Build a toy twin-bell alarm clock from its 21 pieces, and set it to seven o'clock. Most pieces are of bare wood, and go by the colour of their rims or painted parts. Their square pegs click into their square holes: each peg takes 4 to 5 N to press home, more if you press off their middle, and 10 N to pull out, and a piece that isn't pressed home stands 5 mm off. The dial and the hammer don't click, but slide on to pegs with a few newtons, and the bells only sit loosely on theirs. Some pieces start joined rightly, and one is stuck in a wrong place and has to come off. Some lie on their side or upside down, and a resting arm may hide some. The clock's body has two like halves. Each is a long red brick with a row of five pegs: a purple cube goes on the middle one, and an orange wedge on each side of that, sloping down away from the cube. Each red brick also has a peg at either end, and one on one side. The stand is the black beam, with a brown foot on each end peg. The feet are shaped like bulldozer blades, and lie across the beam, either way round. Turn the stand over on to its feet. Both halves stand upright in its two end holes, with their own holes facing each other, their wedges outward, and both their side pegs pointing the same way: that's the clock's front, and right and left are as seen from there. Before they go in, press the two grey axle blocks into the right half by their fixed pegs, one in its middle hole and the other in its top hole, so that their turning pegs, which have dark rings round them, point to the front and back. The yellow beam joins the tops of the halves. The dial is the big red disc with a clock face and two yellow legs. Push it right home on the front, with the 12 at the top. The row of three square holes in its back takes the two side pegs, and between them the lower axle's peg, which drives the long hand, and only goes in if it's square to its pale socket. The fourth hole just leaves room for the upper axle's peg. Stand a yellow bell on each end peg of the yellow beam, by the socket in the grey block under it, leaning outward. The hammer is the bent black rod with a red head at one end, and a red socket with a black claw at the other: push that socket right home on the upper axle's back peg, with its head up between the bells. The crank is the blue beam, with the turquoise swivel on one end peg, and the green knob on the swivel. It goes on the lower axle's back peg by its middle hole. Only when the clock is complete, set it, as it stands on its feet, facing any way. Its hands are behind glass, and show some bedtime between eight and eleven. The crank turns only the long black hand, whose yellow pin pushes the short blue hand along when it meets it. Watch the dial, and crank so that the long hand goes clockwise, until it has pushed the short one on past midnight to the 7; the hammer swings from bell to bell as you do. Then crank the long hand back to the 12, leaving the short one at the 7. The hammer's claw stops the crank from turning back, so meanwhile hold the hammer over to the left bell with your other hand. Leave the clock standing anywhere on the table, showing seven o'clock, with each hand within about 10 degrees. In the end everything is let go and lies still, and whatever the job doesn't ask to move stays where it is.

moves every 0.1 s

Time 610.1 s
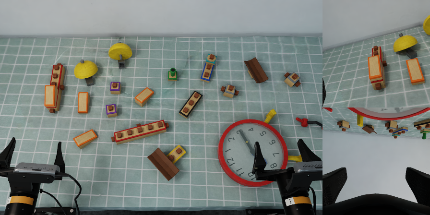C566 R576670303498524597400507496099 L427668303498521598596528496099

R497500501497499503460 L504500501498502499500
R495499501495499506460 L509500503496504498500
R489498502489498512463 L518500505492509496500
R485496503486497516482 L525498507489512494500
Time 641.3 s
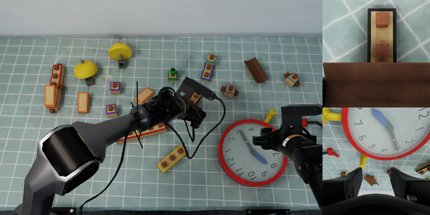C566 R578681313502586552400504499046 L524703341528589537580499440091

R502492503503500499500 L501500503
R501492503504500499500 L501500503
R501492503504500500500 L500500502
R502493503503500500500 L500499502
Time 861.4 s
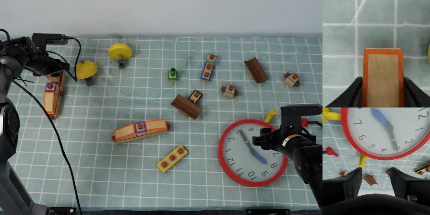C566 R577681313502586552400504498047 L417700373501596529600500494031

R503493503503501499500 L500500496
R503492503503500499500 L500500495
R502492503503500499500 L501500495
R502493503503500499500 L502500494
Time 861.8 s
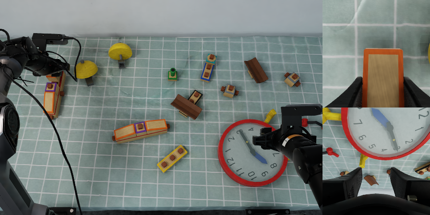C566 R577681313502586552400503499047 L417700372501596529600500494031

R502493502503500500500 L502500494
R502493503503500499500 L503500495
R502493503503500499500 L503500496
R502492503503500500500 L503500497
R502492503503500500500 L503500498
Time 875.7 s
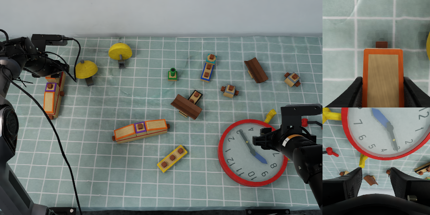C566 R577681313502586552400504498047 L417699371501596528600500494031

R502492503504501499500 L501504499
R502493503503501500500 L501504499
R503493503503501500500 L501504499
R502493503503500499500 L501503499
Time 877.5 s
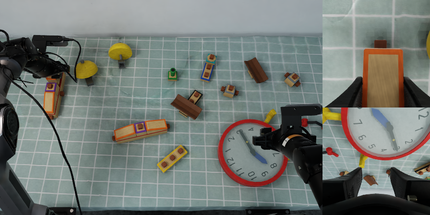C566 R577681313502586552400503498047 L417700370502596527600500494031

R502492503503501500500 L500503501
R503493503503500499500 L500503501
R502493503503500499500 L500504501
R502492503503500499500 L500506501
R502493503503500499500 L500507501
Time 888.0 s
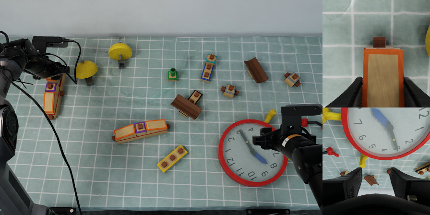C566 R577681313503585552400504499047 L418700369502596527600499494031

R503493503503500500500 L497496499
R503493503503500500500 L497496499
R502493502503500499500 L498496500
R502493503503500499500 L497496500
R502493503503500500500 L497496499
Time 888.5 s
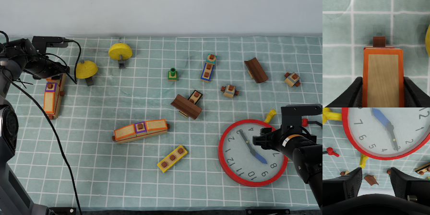C566 R578681313503585552400504499047 L418700369502596527600499494031

R502492503503500500500 L497496500
R501493503503500500500 L497496500
R502493503503500500500 L497496500
R502492503503500500500 L497497500
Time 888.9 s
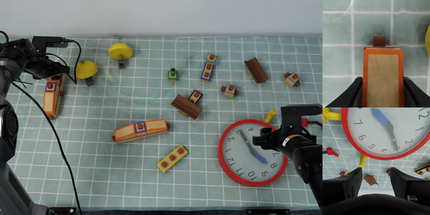C566 R577681313502586552400504498047 L418700369502596527600499494031

R502493503503500499500 L497496500
R502493503503501499500 L497496500
R502492503503501500500 L497496500
R502492503503501500500 L497496500
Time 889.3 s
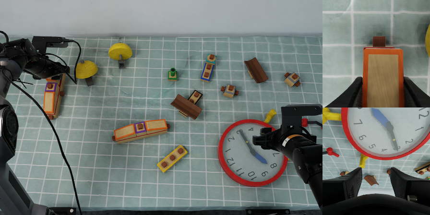C566 R578681313502585552400503499047 L418700369502596527600499494031

R502493503503500499500 L497496500
R501493502503500499500 L498497500
R502493503503500499500 L498497501
R502493503503500499500 L498497501
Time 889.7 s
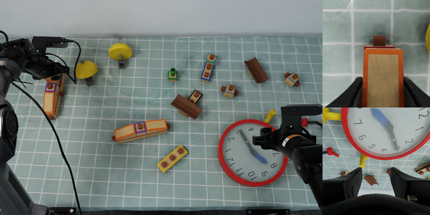C566 R577681313503585552400504499047 L418700369503597526600499494031

R502493502503500499500 L498497502
R502493502503500500500 L498497502
R503493502503500500500 L498497502
R502493503503500500500 L498497502
R502493503503500499500 L498497502
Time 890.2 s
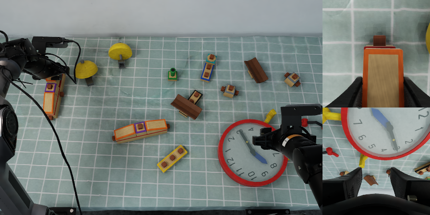C566 R577681313502586552400503498047 L418700369503597525600499494031

R502492503503500499500 L498497502
R502492503503500500500 L499497502
R502493503503500499500 L499497502
R502493503503500499500 L498497502
R502492503503501500500 L499497502
R502492503503501500500 L499497502
R502493502503500500500 L499497502
R502493502503500500500 L499497502
R502492503503500500500 L499498503502500501490
R502492503503500499500 L499498503
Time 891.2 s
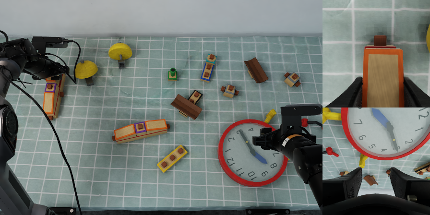C566 R577681313502586552400504498047 L417700369502597525600499494031

R502493503503500499500 L500499502
R502493503503501500500 L500499502
R503492503503501499500 L500499502
R502492503503500499500 L500498502
R502493503503500499500 L500498502
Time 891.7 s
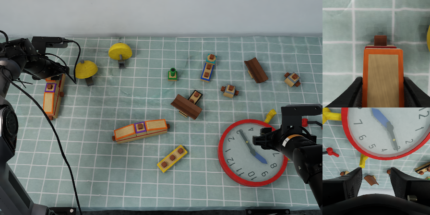C566 R578681313502586552400504499047 L417700369502597525600499494031

R502493502503500499500 L500499502
R502492503503500500500 L500499502
R503493503503500499500 L500498502
R502493502503500499500 L500499502
R502492503503500500500 L500499502
R502493503503500500500 L500499502
R502493503503500500500 L500498502
R502492503503500500500 L500499502
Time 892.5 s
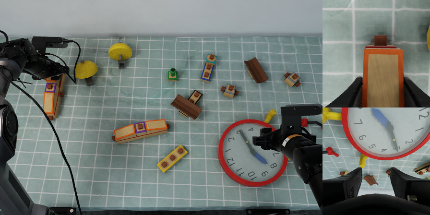C566 R577681313502586552400504498047 L417700369502597525600499494031

R502492503503500499500 L500499502
R502493503503501499500 L500498502
R502492503503501500500 L500498502
R502492503503501500500 L500499502
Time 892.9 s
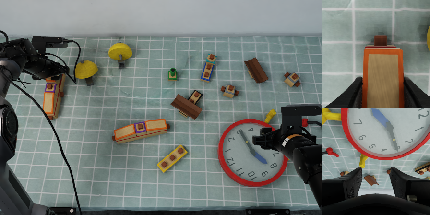C566 R577681313502585552400503499047 L417700369502597525600499494031

R502493503503500499500 L500499502
R502493503503500499500 L500499502
R502493503503500499500 L500499502
R502493503503500499500 L500498502
R502493502503500499500 L500499502
R502492502503500499500 L500499502
R503493503503500499500 L500499502
R503493503503500500500 L500499502
R502493502503500499500 L500499502
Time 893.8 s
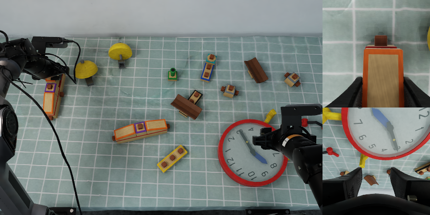C566 R577681313502585552400504498047 L417700369502597525600500494031

R502493502503500500500 L501499502
R502493503503500500500 L501499502502500500490
R502493503503500500500 L502499502
R502493503503500500500 L502499501
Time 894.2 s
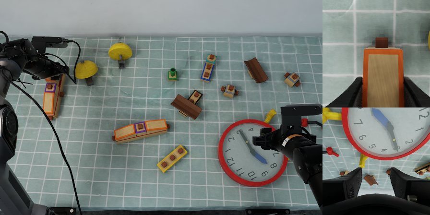C566 R577681313502586552400504498047 L417700369502596526600500494031

R502492503503501500500 L502498501
R502492503503500499500 L502498500
R502493503503501500500 L502498500
R502493503503500500500 L502498500
R502492503503500499500 L502498500
R502492503503500499500 L502498500
R502492503503501500500 L502498500
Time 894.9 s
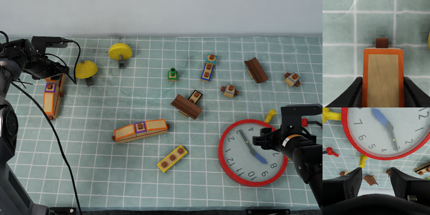C566 R577681313502586552400504498047 L417700369502596527600500494031

R502492503503501500500 L502498500
R502492503503500499500 L502499500
R502492503503500499500 L501499500
R502493503503500499500
R503493503503501499500
R503492503503501499500 L501498500
R502492503503500500500 L502499500
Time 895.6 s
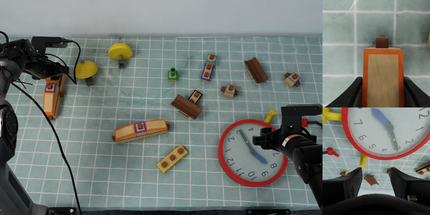C566 R578681313503585552400504499047 L417700369502596527600500494031

R502493503503500500500 L501499500
R502493502503500499500
R502492503503500499500
R502493503503500500500
R502493503503500500500
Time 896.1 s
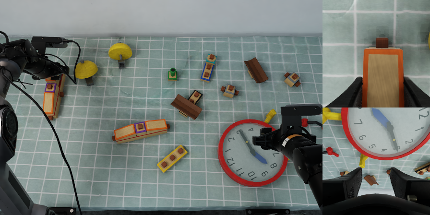C566 R577681313502586552400504498047 L417700369502596527600500494031

R502493503503500500500
R502492503503500500500
R502492503503500499500
R502493503503500499500
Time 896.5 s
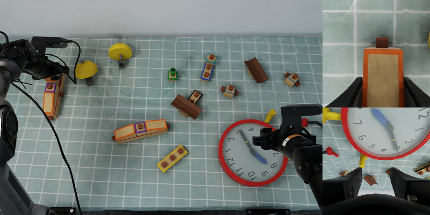C566 R577681313502586552400504498047 L417700369502596527600500494031

R502492503503501500500
R502492503503501500500
R502493503503501499500
R502492503503500499500 L501500500
R503492503503500499500 L501501500
R502493503503500499500 L501502500
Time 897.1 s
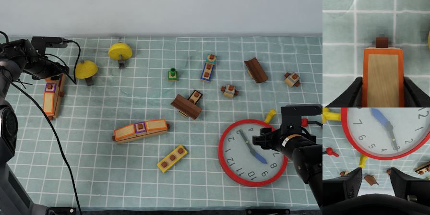C566 R577681313502585552400503499047 L417700369502596527600500494031

R502493503503500499500 L501503500
R502493503503500500500 L500503501
R503493503503500499500 L500504501
R502492503503500499500 L501505501
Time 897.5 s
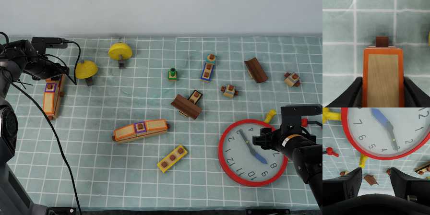C566 R577681313502585552400504499047 L417701369501596527600500494031

R502493502503500500500 L500506501
R502493502503500500500 L501506501
R502493503503500499500 L501505501
R502493503503500499500 L501504501
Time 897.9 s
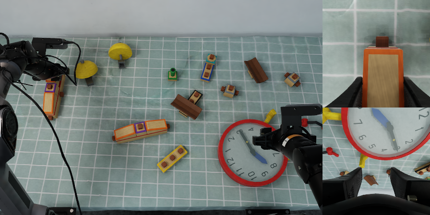C566 R577681313502586552400504498047 L417701369501596527600500494031

R502493502503500500500 L501504501
R502493503503500500500 L501504501
R502493503503500500500 L501504501
R502492503503501500500 L501504501
R502493503503501499500 L501504501
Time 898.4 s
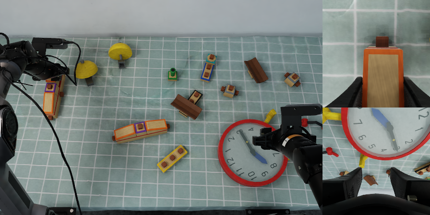C566 R577681313502586552400504498047 L417701369501596527600500494031

R502492503503501500500 L501504501
R503492503503500500500 L501503501
R502493503503500499500
R502493502503500499500
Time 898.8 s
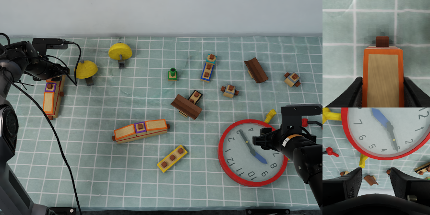C566 R577681313502586552400504499047 L417702369501596527600500494031

R502493503503500500500
R502493503503500499500
R501492503503500499500
R501492503503500500500
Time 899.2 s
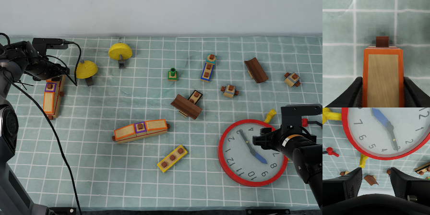C566 R577681313502585552400504499047 L417702369501596527600500494031

R502493502503500500500
R502493503503500499500
R502493503503500499500
R502493503503501500500
R502492503503501500500
R502493503503500500500
R502493502503500500500
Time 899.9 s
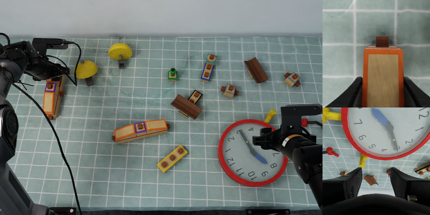C566 R577681313502585552400504498047 L417702369501596527600500494031

R502492503503500500500
R502492503503500499500
R502493503503500499500 L500512495497500499490
R502493503503501500500 L500524489494500499490
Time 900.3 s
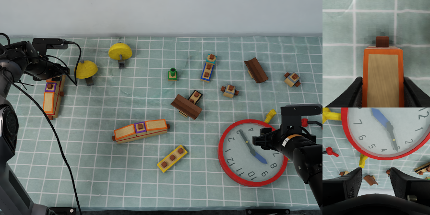C566 R577681313502586552400504498047 L417702369501596527600500494031

R503492503503501499500 L501534483490500498490
R502492503503500499500 L502543477486500498490
R502493503503500499500 L503551471483500498490
R502493503503500499500 L503559465480500497490
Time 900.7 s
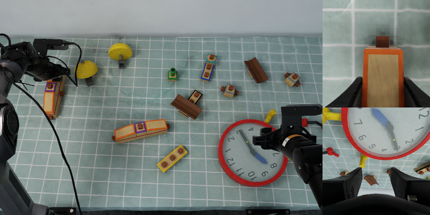C566 R577681313502585552400504499047 L417703369502596527600500494031

R502492503503500500500 L503554466481500497490
R503492503503500499500 L503553467482500498490
R502493502503500499500 L503551469483500498490
R502493503503500500500 L503551468483500498490
R502493503503500500500 L501532479490500499490
